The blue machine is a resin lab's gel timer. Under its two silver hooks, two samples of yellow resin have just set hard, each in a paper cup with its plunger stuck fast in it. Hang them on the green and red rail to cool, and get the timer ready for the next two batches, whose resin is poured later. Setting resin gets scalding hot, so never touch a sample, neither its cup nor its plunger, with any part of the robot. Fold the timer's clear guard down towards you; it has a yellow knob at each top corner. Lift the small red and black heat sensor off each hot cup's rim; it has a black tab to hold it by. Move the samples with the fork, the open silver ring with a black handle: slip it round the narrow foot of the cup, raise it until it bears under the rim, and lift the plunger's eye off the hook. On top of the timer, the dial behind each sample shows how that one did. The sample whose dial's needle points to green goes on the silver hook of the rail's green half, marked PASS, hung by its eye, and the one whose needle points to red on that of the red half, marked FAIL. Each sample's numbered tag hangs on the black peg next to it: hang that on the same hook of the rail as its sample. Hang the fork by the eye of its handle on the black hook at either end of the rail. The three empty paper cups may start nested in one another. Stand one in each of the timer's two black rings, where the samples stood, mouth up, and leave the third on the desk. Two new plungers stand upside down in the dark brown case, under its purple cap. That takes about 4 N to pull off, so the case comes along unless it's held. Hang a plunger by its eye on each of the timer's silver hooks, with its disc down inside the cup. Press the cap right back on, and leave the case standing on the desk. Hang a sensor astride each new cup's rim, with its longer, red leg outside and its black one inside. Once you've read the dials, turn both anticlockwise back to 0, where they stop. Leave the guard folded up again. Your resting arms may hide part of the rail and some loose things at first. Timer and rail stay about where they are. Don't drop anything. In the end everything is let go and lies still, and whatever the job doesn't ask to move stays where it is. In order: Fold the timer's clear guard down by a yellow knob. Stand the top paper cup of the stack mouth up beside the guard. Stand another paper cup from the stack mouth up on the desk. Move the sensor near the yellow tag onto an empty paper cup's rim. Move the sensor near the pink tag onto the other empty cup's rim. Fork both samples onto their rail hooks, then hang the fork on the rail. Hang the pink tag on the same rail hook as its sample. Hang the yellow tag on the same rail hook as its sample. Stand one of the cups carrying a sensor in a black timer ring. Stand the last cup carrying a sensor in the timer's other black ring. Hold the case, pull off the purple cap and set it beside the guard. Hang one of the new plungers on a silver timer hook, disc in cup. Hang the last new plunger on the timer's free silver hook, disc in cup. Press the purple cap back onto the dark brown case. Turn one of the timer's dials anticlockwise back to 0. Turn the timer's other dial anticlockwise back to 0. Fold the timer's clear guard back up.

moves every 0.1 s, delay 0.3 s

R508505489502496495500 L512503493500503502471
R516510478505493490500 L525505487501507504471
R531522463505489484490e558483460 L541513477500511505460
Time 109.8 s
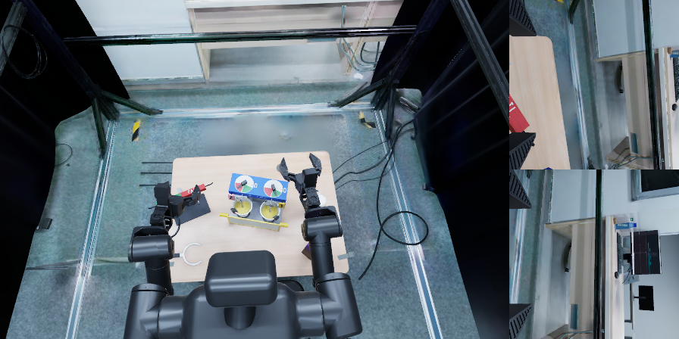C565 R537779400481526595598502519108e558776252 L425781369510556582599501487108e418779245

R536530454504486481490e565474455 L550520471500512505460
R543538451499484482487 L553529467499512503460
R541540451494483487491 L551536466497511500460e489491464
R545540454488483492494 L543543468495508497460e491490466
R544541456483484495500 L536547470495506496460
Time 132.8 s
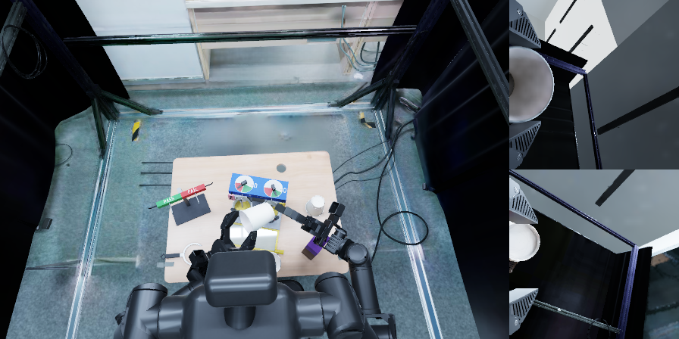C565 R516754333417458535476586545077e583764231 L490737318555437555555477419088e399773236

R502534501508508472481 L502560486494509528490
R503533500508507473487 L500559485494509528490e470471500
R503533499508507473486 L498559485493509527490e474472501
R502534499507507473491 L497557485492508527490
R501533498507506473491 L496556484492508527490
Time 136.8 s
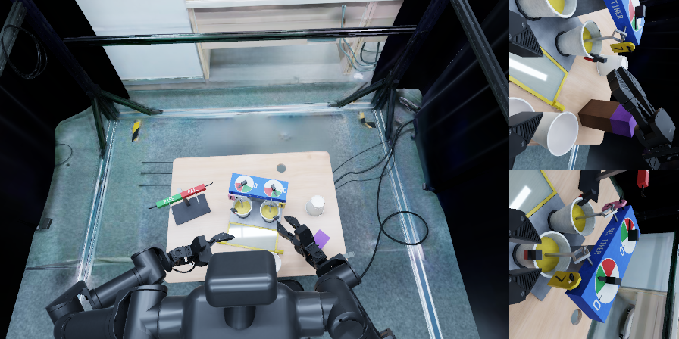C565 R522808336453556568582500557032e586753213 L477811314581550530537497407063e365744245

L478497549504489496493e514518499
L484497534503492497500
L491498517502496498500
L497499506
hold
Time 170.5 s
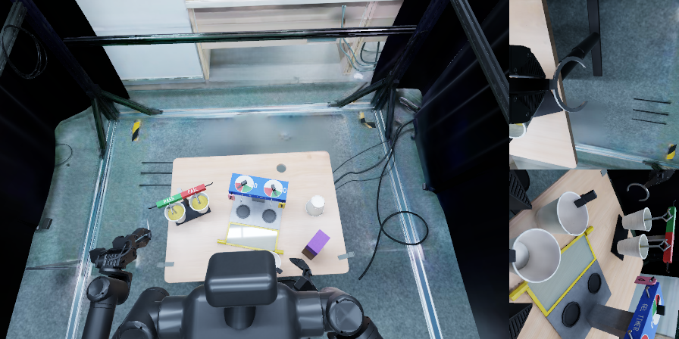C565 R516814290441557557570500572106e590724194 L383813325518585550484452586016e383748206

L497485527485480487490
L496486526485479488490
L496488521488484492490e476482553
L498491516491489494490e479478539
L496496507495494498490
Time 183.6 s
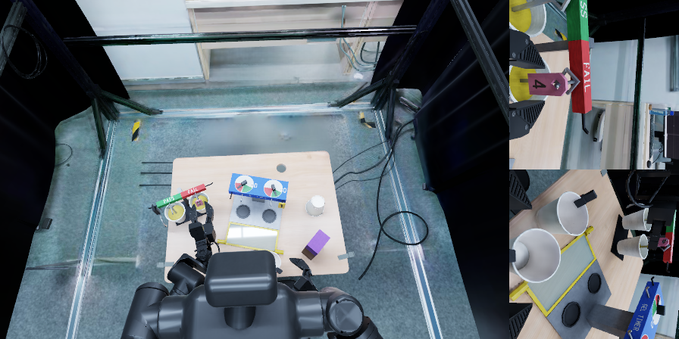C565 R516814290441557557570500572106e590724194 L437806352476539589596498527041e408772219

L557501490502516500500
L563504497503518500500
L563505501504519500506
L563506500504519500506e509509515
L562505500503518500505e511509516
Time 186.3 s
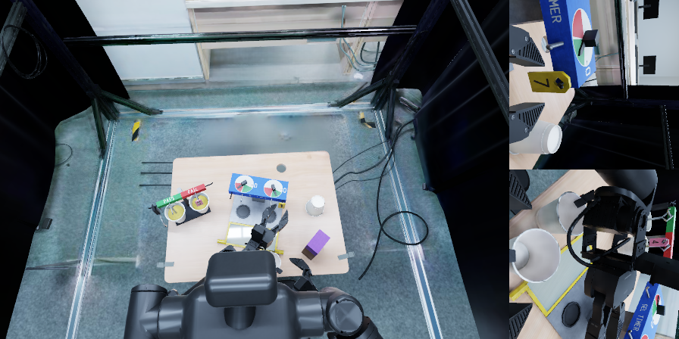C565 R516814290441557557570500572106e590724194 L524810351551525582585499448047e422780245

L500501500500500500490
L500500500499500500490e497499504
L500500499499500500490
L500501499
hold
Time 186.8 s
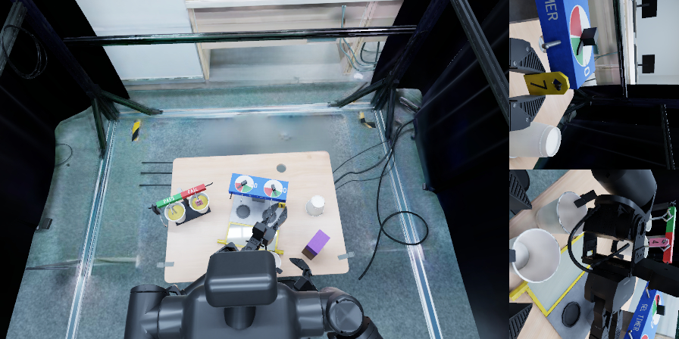C565 R516814290441557557570500572106e590724194 L525810353551524582585500447028e422780249

hold
hold
L498501497495501502490
L497500494489502504490
L497498492487502505490
L497496491487502505490
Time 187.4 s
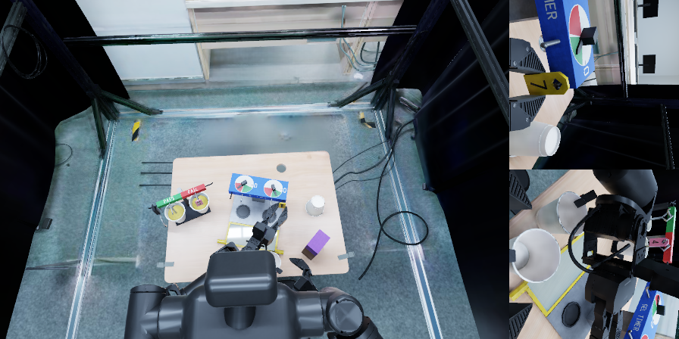C565 R516814290441557557570500572106e590724194 L525810353551526582585499447028e422780250

L497494490492502503490e491498508
L497491489497501501490e489498505
L497490487
L498487484
L487486476497499500490
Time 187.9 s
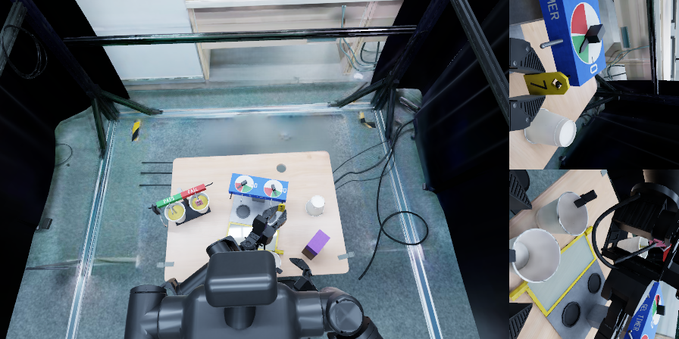C565 R516814290441557557570500572106e590724194 L523809349551544574584495445028e418779251

L476484469495497499490
L455488481495494498490
L439496494495492497490
L429499503496490498490
L431499502496490497490
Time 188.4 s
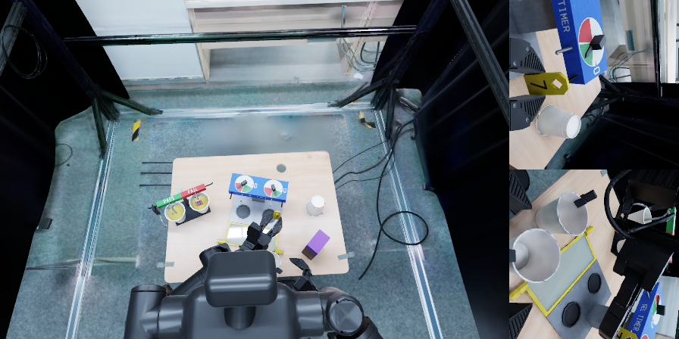C565 R516814290441557557570500572106e590724194 L516803338549547573585492448027e410777244

L431499501496490497490
L431500500497490498490
L431499499498489500490e473473468
L431499498498489501490e477472467
L432499496499489501490
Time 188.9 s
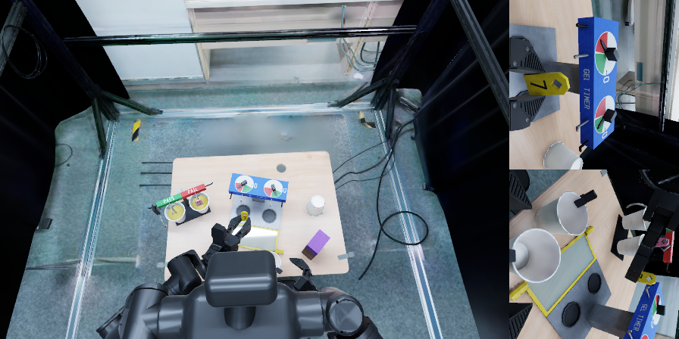C565 R516814290441557557570500572106e590724194 L482803338540551576592484463027e391768230

L431499496500489502490
L432500494500489503490
L432499495501488504490
L434499494500489504490e497475472
L434501494500489504490e503478472
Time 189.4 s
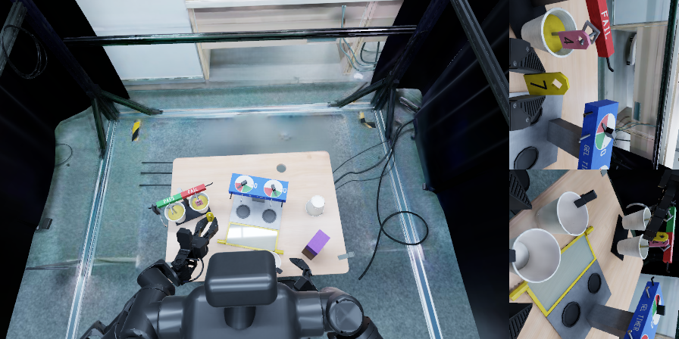C565 R516814290441557557570500572106e590724194 L448802336523553582597484482027e380753216

L448499496501491504490
L463500497500493503490
L482499498500497501490
L493499499
hold
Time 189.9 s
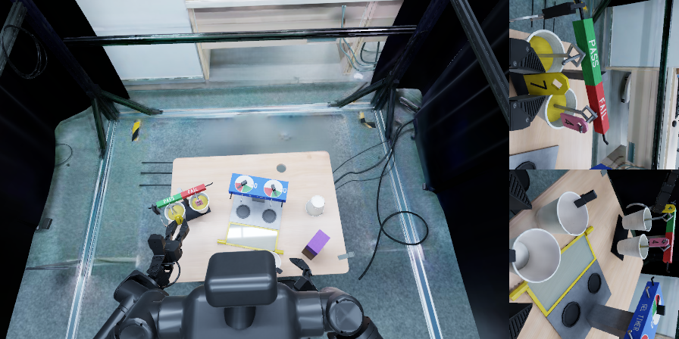C565 R516814290441557557570500572106e590724194 L419802334505553585600491500027e377742205

hold
hold
L498501504501499499490
L496503508501498499490
L496505510
L496505510
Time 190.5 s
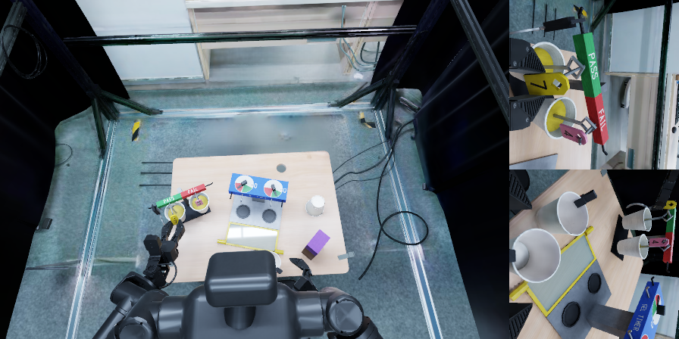C565 R516814290441557557570500572106e590724194 L415802334503552585600491501027e377741204

L496506510502500500490
L497506510
L496506509505499502490
L496503510509500504490
L498505506510500504490
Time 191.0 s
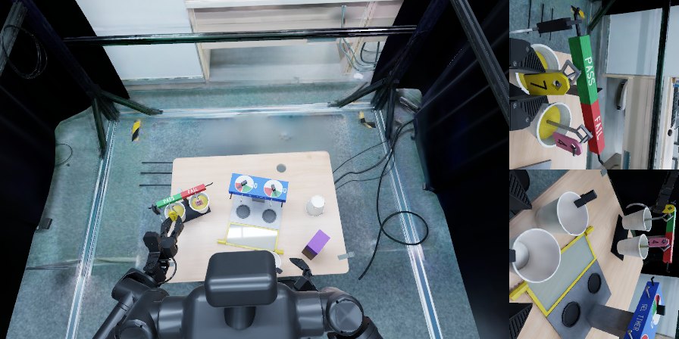C565 R516814290441557557570500572106e590724194 L413804339503551586600490503027e379745207

L499505504509500504490
L500505501505499502490
L500502501
hold
hold
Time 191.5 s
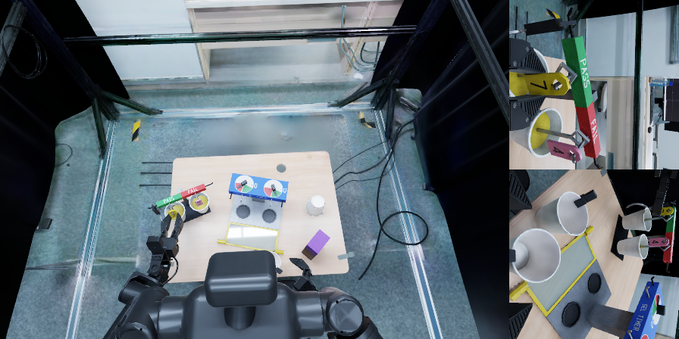C565 R516814290441557557570500572106e590724194 L412806342500537593600497502027e383750207

hold
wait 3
R499500501 L500500500500500500516
R498500501 L500500500500500500516
R498499501 L501495486500501500514
L502489471500501500506
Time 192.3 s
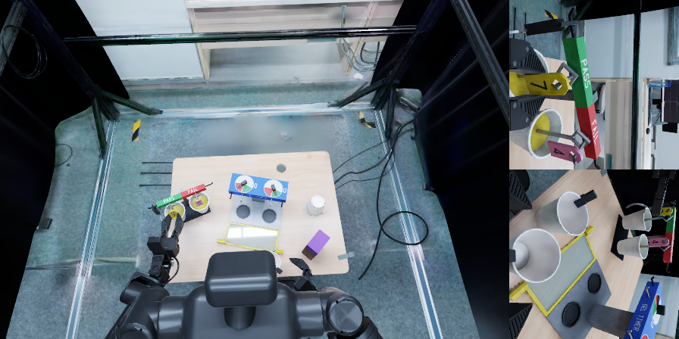C565 R516814290441557557570500572106e590724194 L412806342499537593600497502029e384750206

L524499465498513502522
L545508467497524504521
L554515471497529506537
L557518473497530506527e484493514
L555516473496531505531e484495518
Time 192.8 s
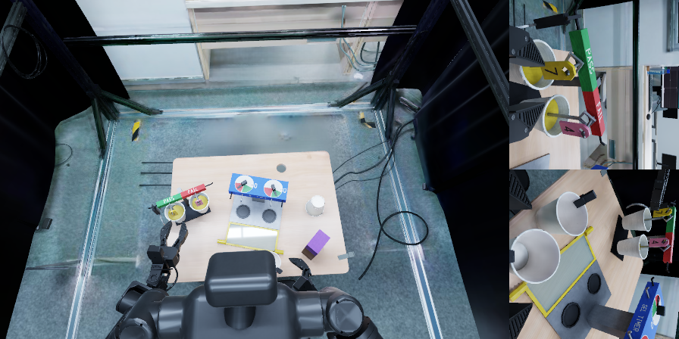C565 R516814290441557557570500572106e590724194 L419804332510537592599499490051e381744203

L551513473496531505520
L546509472496531505520
L544507470496531504512
L541504468496531504509
L539503467496531504505
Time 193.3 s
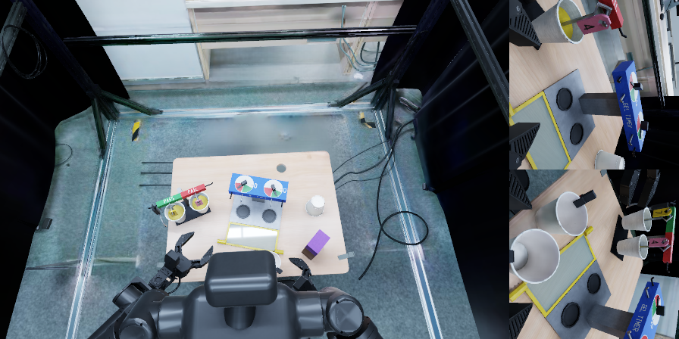C565 R516814290441557557570500572106e590724194 L447811318553546572579505439094e371739212

L537501467496531504500
L536500468495530504500
L528498476496524503500
L521497484498517501500
L511499492500508500500
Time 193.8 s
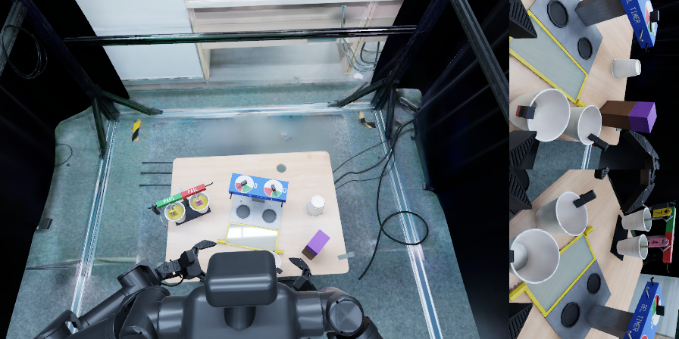C565 R516814290441557557570500572106e590724194 L467814300578555529533502406106e365739227

L504499498
hold
hold
hold
R494508507 L509508501
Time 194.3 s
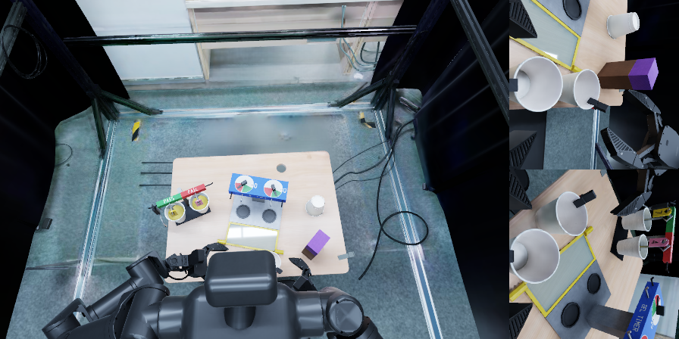C565 R516814290441557557570500572106e590725195 L474814294581557511514500401106e367744233

R488516513 L518516502
R483520517 L524520503
R482521518 L524521503
R483519517 L522519503
R485517516 L520518502
R490510509500500501473 L512511502499500500474
R496504504500500501473 L505504500499500500474
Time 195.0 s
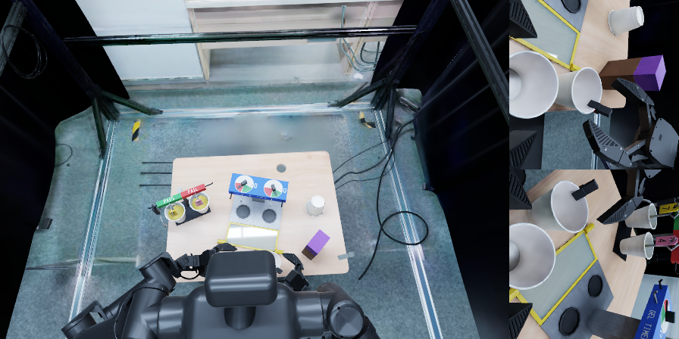C565 R509822297442558557570500572106e586736198 L484822295581557512514501401106e374754232

R500502500499500500477 L500501500500500501478
R500501499499500500488 L500500499500501500490
R500501499500500500493 L500500500500501500493
R500501499500500500493 L499501500500500500493
R500501499500500500493 L500501500499500500493
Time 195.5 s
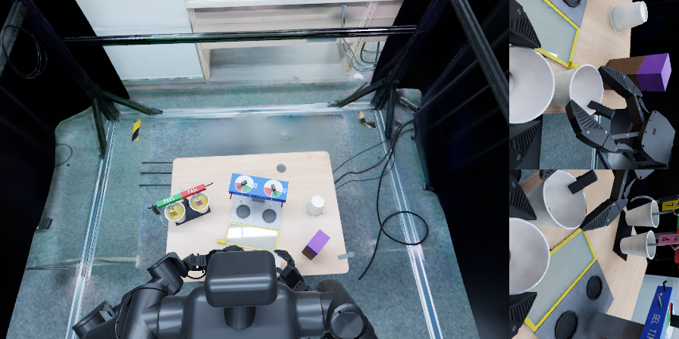C565 R506825300441557557570500572087e584742200 L488825296581557511514500401088e378759233

hold
hold
hold
hold
hold
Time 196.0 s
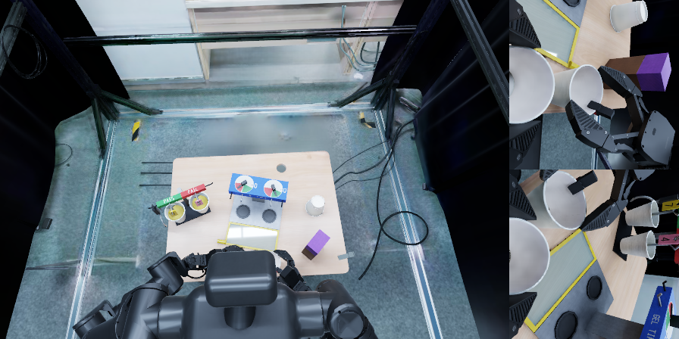C565 R506825300441557557570500572087e584742200 L488825296581557511513500401088e379759234

R500488500 L500488500
R500474501 L500476500
R498475527499502501490 L498478524502495501490
R496485551498505502490 L496488546503491501490
R496487570501507502490 L496493561504488501490
R496488573502507502490 L495498565504486501490
R499493573502506501490 L495498566503485500490
R503498573503506499490 L495499566501485499490
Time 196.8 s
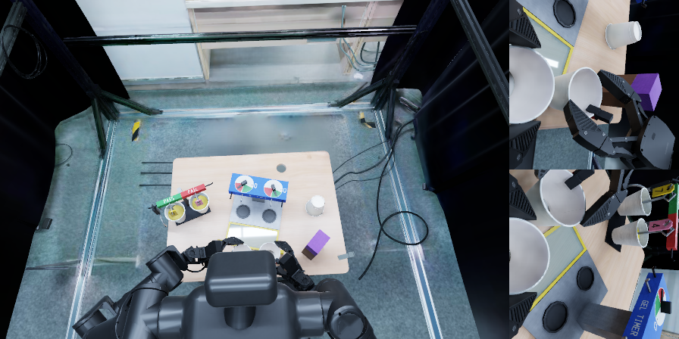C565 R505819312444559558573503568087e581748204 L487819307579558518522501402088e380760236

R505502566503505499490 L495498567499484498490
R505503558503503499490 L494497567498484497490
R505505543e501514537 L497499558499488498490
R504504532e505508530 L499503551500491499490e526511524
R504503516 L502505537500496500490e520508521
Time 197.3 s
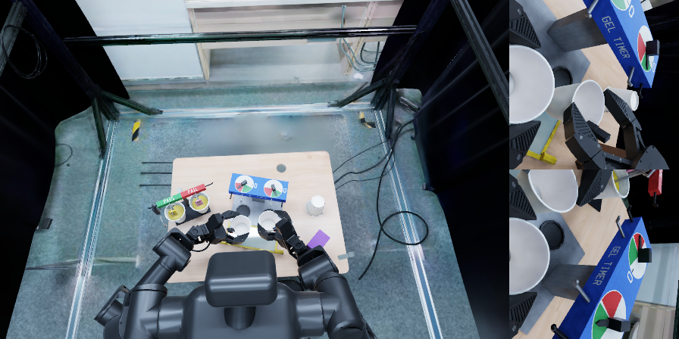C565 R507819345450558565580500560087e572766223 L485819339572557538547500412088e391769245

R502500506 L503505527
L500503515
L500500506
hold
hold
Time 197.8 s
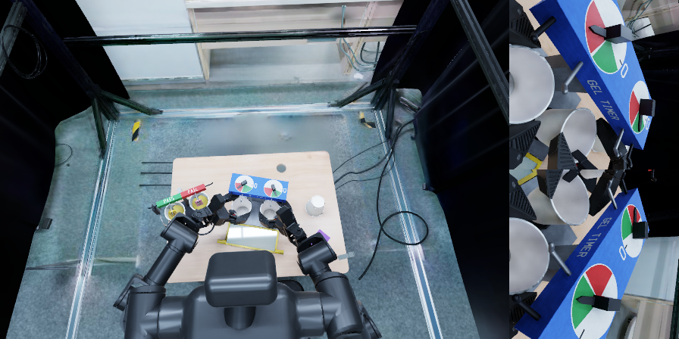C565 R508821356451557566580499560087e572770234 L485821359569557545555499417088e401774255

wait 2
R499501500 L501501501
R499502501 L503502503
R499504500 L502503502
R499505500 L501503501
R499505499 L500505500
R499505500e505499503 L500505500
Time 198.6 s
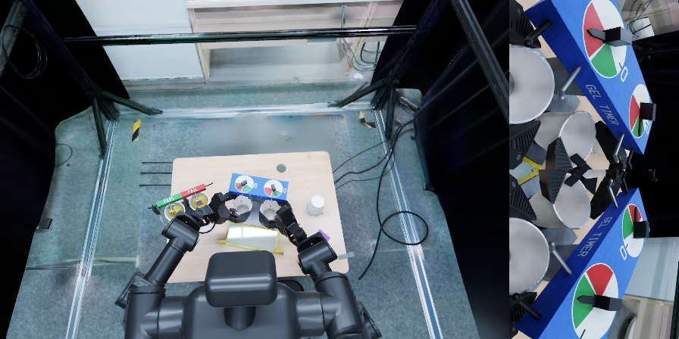C565 R508821356451557566580499560087e572770234 L486821360569557545555499417088e402774257

R499503500e505499503 L499503500
hold
hold
hold
hold
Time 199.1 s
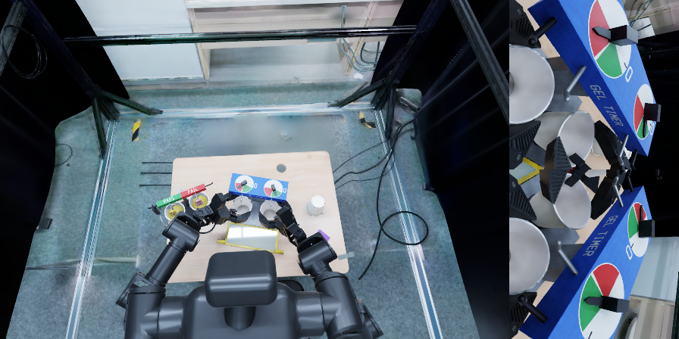C565 R508823356451557566580499560087e573770235 L486823360569557545555499417088e402774257

hold
R500500500499500500514 L500500500500499500514
R500500500499500500512 L500500500500499500512
R500499500500500500510 L500500500500500500510
R500499500500500500505
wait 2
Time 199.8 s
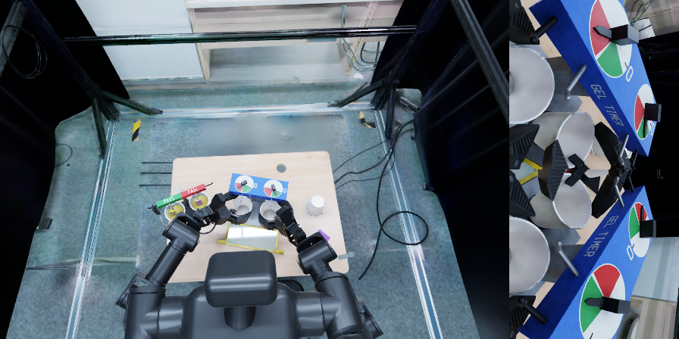C565 R508824356451558566580500560096e573770235 L486823360569557545556499417097e402774256

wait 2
R506492491 L492494495
R513486482 L484488490
R521481472 L475483485
R525479467500500500500 L473480482
R532477463503500500500 L476484484
R537477461506500500500 L482487487
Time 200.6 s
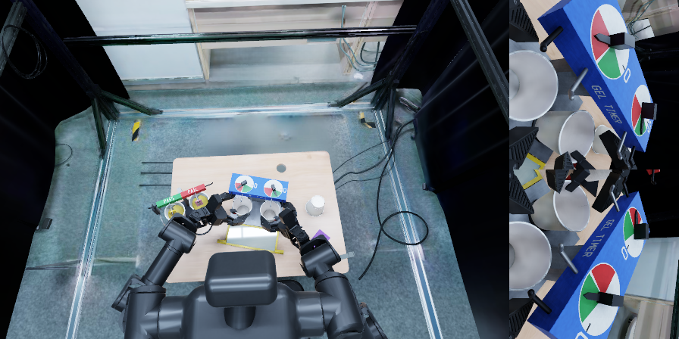C565 R511819352451557566580500560099e576767230 L482820358569557545555499417099e399773254

R544480457506501499505 L491494492
R546481456507501499505 L497498497
R549484456507502498506
R553488457507503497500
R556494458507505497500
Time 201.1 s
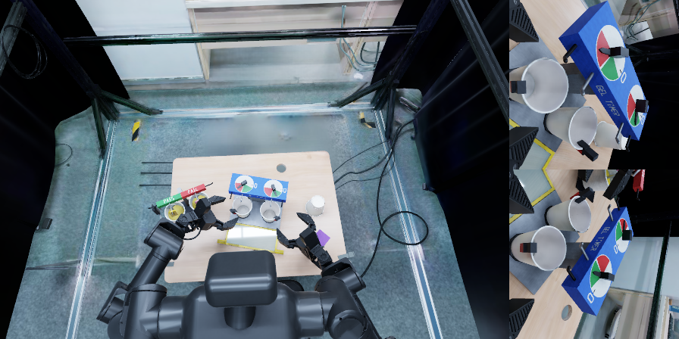C565 R528805335450549572580494560100e585749208 L473814352569557545556499417099e391770247

R557498459506506497500
R552519463501501499500
R546536468496495501500
R534551479492489503500
R521557489489485504500
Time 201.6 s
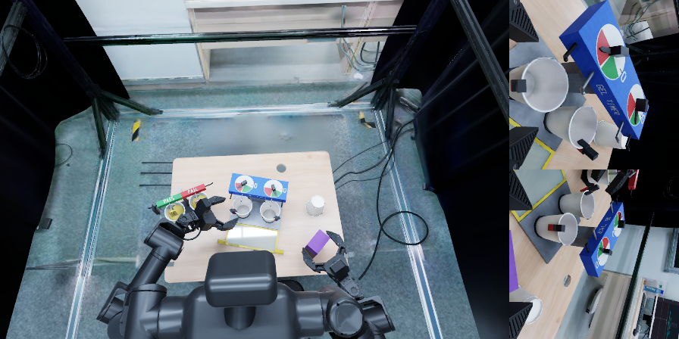C565 R552798316454539580582484555105e584729192 L473814352569557545555499417099e391770247

R511546498491488504500
R506532501494492503500
R502516500497496501500
R501505501
hold
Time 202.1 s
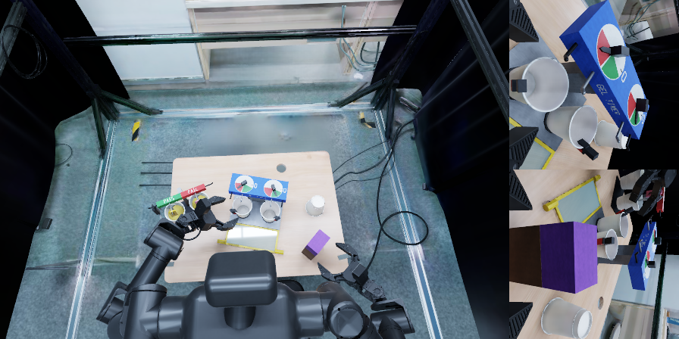C565 R564821307438546564571498571105e593735203 L473814352569557545555499417099e391770247

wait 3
R493508505500499500500
R487514511
R483517517500498501500
R482517518
R483516517
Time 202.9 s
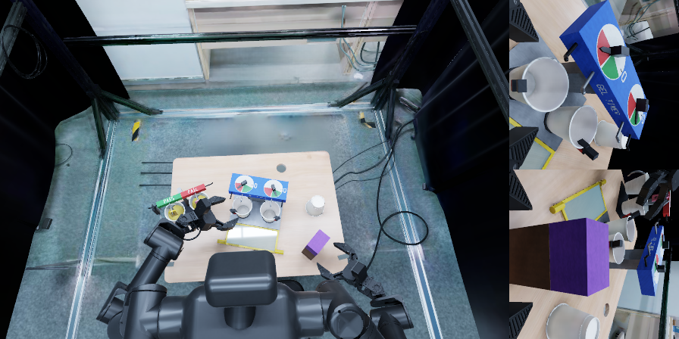C565 R563825309436547561569500573105e594739207 L473814352569557545555499417099e391770247

R485514515500499500500
R491509509500499500467
R497503504500500500467
R500501501500501500470
R500501500500500500483
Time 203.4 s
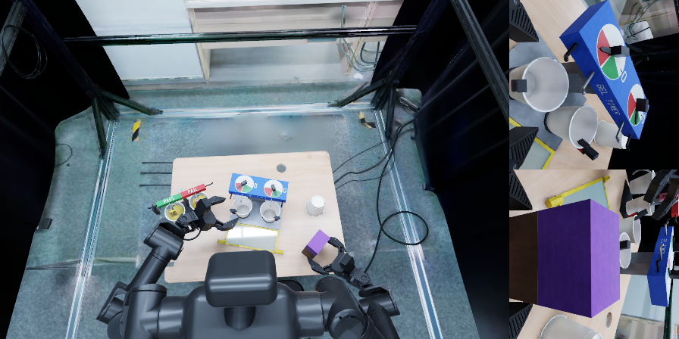C565 R555833316434547559567500574104e592747213 L473814352569557545555499417099e391770247

R500500500500500500489
R500500499500500500489
R494493505500503500489 L509495490501502500495
R488485511500507500490 L518490480503503500495
R470484525501515501490 L532484466505506499488
R457489536501522501490 L541481456506507499490
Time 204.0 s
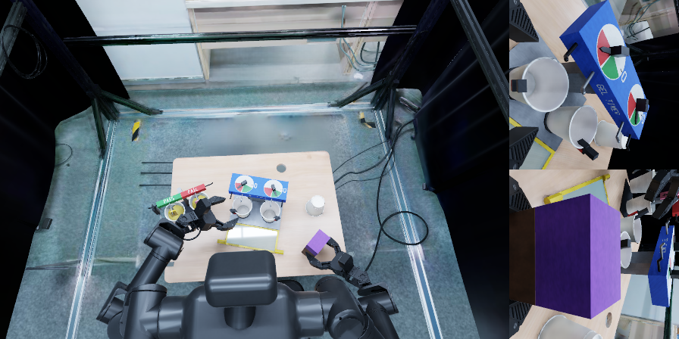C565 R554833317436547560568500573084e590749212 L474813351569557545555500416099e391770246

R456491532501518502490 L549479455505507498486
R466489526502513502490 L553479456504506497491
R484494515501507501490 L559479464502504496491
R491495506 L563480468500502495494
R500498502 L564480478499500494500
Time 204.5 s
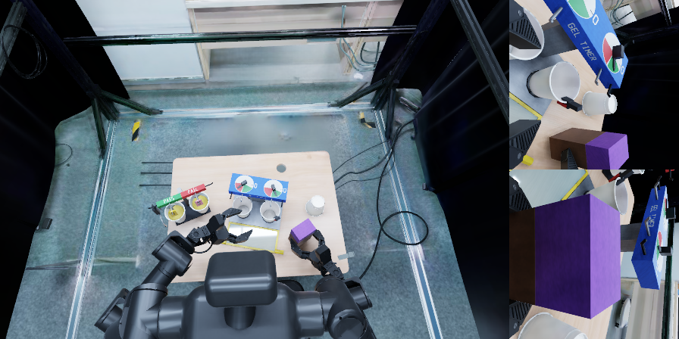C565 R541830329455548575585499552084e582752208 L491805334573552544548507412084e392770240

R500497502 L564482483498499494500
R500498502 L550487489498499495500
R500498502e505499502 L537491492498500496500
R500498502e505499502 L517497498
L507498499
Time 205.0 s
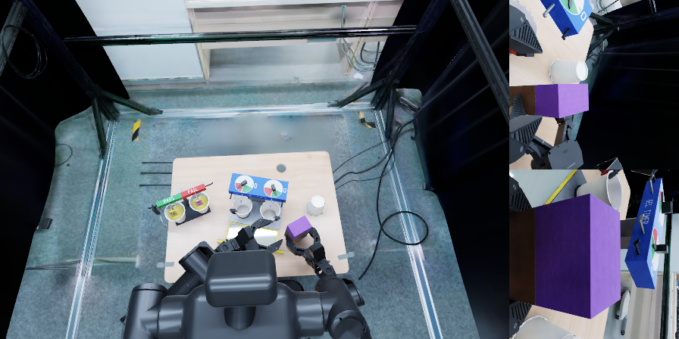C565 R537829332457547577587500549084e578754207 L520796323577547543548502412077e407777239

hold
R500498501
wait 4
L510504506
L519510510
L524513512
L525515512
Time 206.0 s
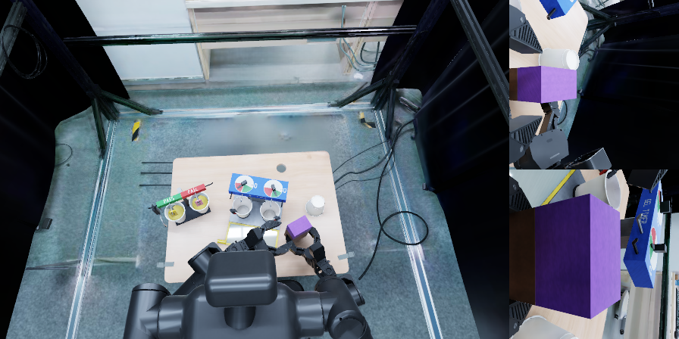C565 R537828332457547577587500549084e579753208 L528796322578545543548500412077e414778240

L523514512e512502521
L521513511501501500500e508501522
L511508507501501501465
L504503501500500501465
L501500500500500500472
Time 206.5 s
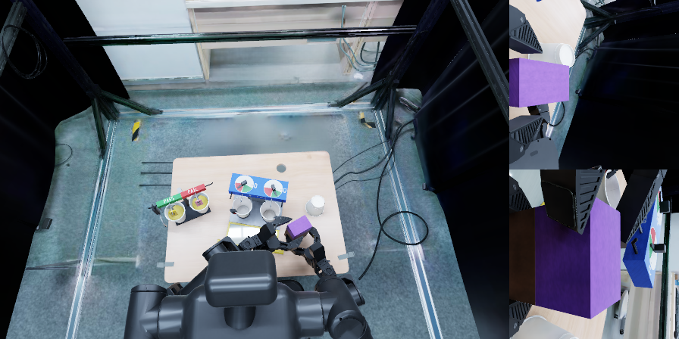C565 R537828332457547577587500549084e579753208 L539802328578545543548500412077e422780247

L501499499500500500489e496499504
L501500499500500500489e496499504
L500500499500501500489
hold
hold
